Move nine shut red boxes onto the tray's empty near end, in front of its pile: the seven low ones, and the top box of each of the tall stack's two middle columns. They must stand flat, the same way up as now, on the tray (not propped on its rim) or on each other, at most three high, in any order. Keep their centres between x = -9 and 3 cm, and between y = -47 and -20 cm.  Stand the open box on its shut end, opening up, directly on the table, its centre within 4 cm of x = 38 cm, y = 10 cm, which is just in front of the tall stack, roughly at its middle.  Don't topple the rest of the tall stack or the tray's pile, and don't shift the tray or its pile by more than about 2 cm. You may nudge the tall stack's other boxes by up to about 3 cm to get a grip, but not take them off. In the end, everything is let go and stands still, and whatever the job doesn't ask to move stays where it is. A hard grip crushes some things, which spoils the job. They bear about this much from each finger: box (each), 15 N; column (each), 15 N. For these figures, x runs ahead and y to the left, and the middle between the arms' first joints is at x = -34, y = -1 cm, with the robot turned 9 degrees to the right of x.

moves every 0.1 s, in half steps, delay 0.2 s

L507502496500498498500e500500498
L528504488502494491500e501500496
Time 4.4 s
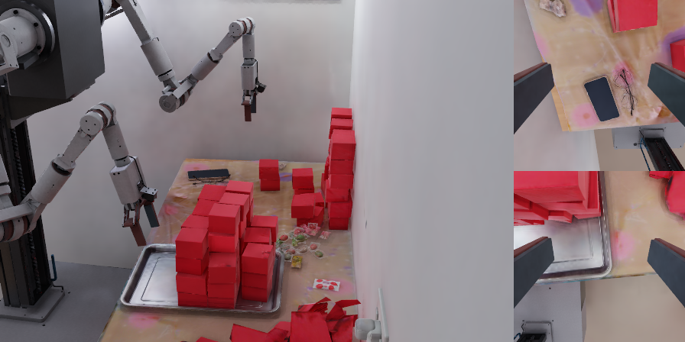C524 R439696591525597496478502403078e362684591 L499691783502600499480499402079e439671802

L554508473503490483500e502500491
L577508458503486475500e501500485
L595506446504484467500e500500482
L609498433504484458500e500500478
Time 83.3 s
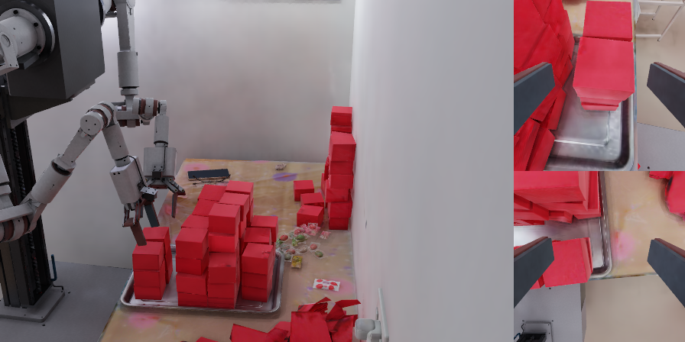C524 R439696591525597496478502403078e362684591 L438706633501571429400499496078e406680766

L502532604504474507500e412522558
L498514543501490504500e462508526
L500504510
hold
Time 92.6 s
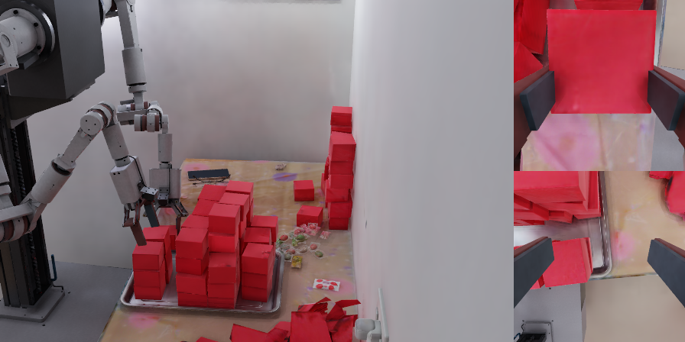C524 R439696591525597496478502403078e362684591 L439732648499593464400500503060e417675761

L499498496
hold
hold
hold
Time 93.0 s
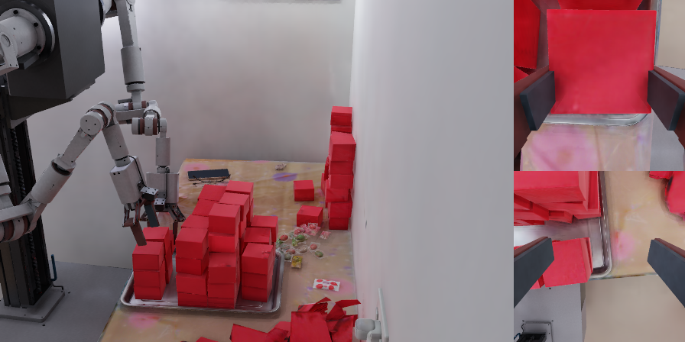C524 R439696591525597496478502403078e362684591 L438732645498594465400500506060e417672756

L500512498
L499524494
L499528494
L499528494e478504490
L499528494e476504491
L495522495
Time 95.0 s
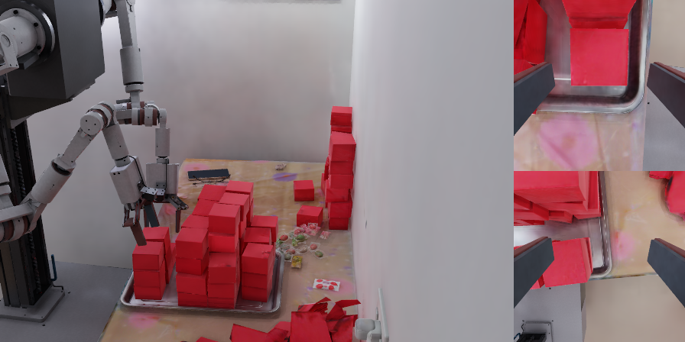C524 R439696591525597496478502403078e362684591 L438724649498594466400500506078e416673757

L505456546
L502490512
hold
hold
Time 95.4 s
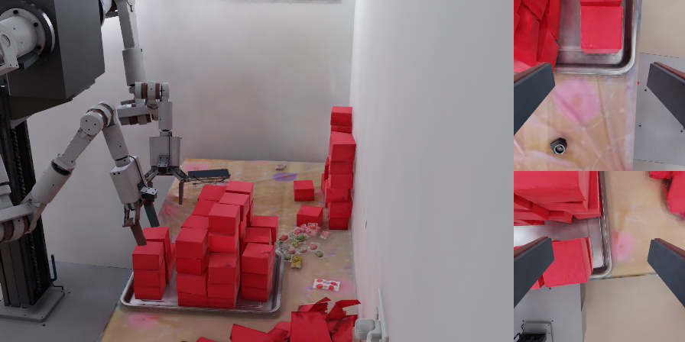C524 R439696591525597496478502403078e362684591 L439712661499594465400501506078e418676764

L519502502500492500500e502500502
L566512513500474500500e506502509
L627522532498450498500e510504518
L679530560498428498500e514504528
L717534595497412496500e516504531
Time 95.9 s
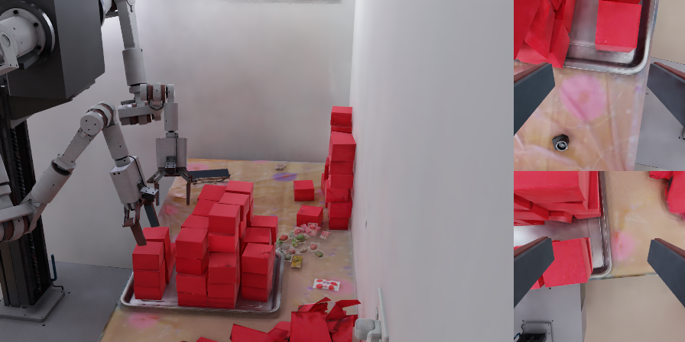C524 R439696591525597496478502403078e362684591 L448714663503593465400500492078e418676765

L738534632495404493500e517504535
L739534666494400491500e518504539
L727530695494402489500e518502537
L701522709493410487500e515500536
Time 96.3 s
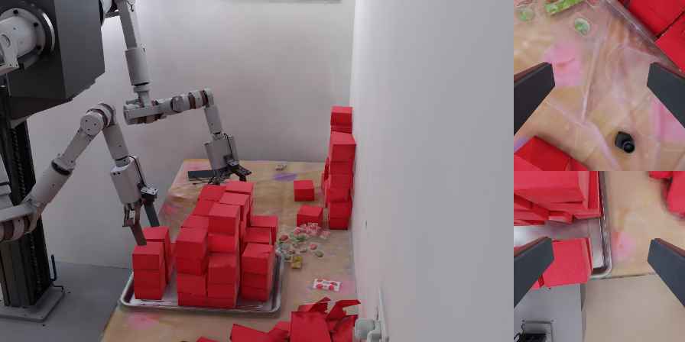C524 R439696591525597496478502403078e362684591 L495721686528592472427501431078e421677772

L666516710493418487500e515500534
L625508687495432487500e512500528
L586504646496450489500e508500521
L546504589497472495500e504500511
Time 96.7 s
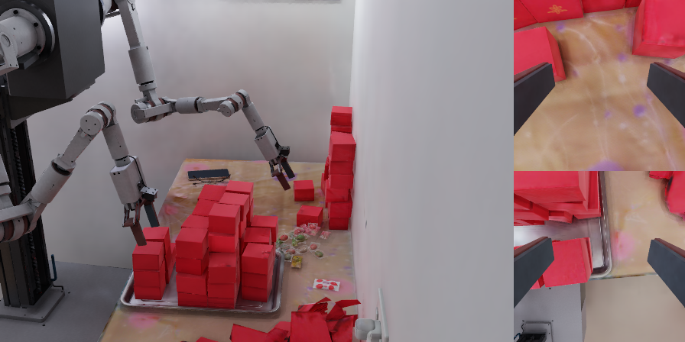C524 R439696591525597496478502403078e362684591 L535725728549587493484500401078e424678779

L515502536500490498500e503500504
L503500505
hold
hold
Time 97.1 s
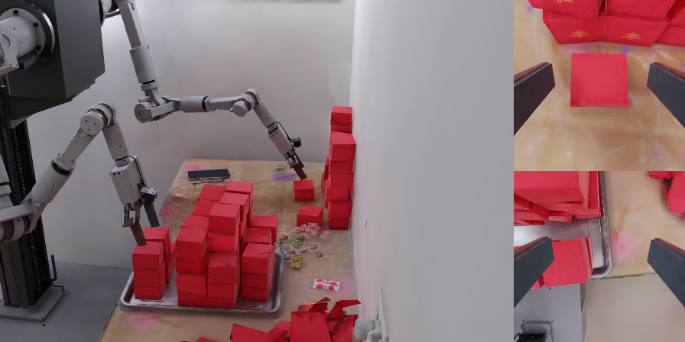C524 R439696591525597496478502403078e362684591 L544726744553585501503499400078e425678782

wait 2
L500512502
L500524502
L500530502
L500528502e510500529
L500528502e513500534
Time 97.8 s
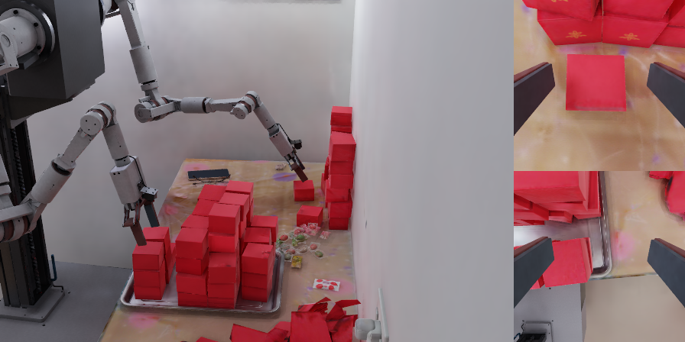C524 R439696591525597496478502403078e362684591 L545729743554584500503499400078e425678783

L501528504
L500528502
L500524502
L500524502500502500495e505500517
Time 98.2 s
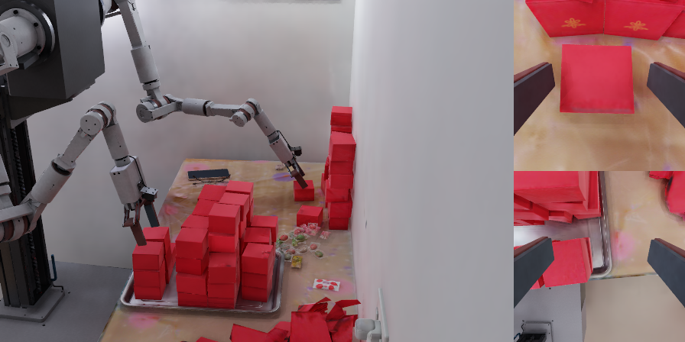C524 R439696591525597496478502403078e362684591 L545734744553584501503499400078e426678787

L500528502500502500495e506500519
L498526502502500500495
L498512500500500500495
L500504500500500502495
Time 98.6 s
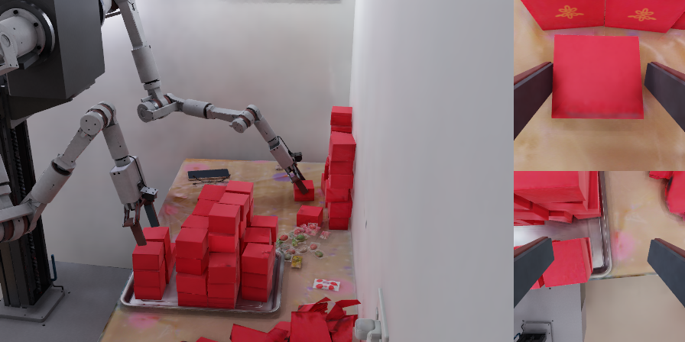C524 R439696591525597496478502403078e362684591 L545739744554584500502499400074e427678789

L500500502500500500495
L500500500500500500495
L500502500500500500495
L500500500500500500495
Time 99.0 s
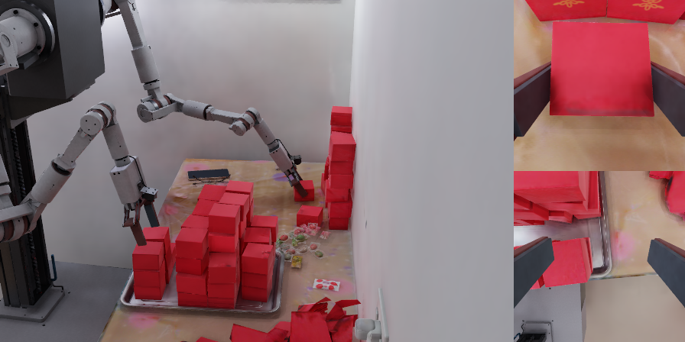C524 R439696591525597496478502403078e362684591 L545741744553585501502499400068e427678789

L498500500500500500495
L500500500500500500495
L500500500500500500495
L500500500500500500495
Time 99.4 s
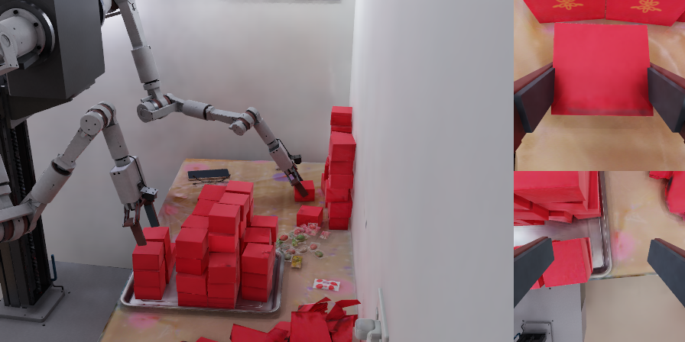C524 R439696591525597496478502403078e362684591 L545741744553585500502499400062e426678789

hold
hold
L500480500500500500507
L500460500
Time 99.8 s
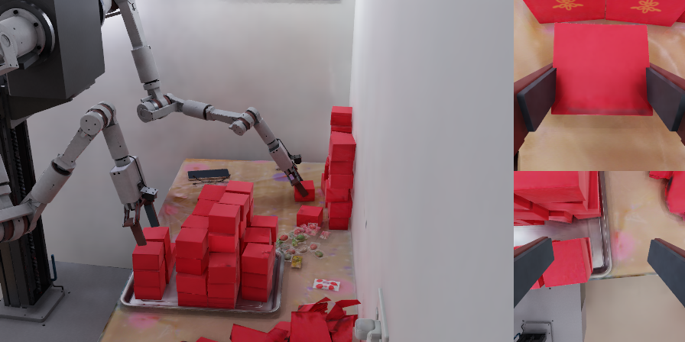C524 R439696591525597496478502403078e362684591 L545741744553585500502499400061e427678789

L502424500
L502396500
L504432497e520490508
L504480497e512496510
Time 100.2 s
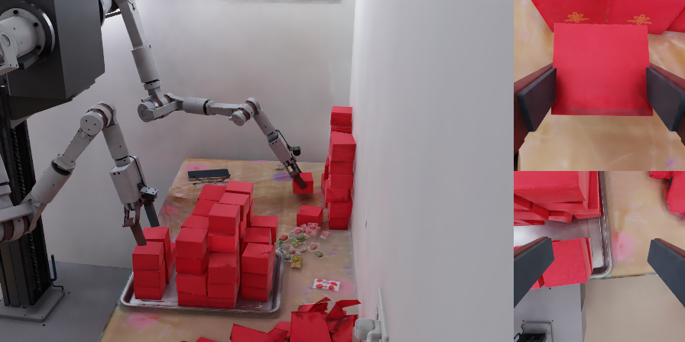C524 R439696591525597496478502403078e362684591 L544731745552585501502500400061e427678789

L504496501
hold
hold
L486502480500508500500e494504501
